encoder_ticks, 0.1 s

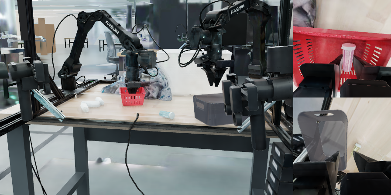R joints 44 98 76 -66 -6 15, -223 -236 125, -10 -4 -99, 88 46 -11, 32. L joints -15 116 77 -50 1 -35, -111 107 28, 0 -1 -100, -95 -30 0, 22. Camera -1329 -149 316, 96 15 -22, 16 -99 0
2550,3159,2909,1299,1980,2213,32,1876,3373,2928,1477,2055,1650,22

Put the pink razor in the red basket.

2550,3159,2909,1299,1980,2213,32,1875,3378,2924,1487,2056,1650,35
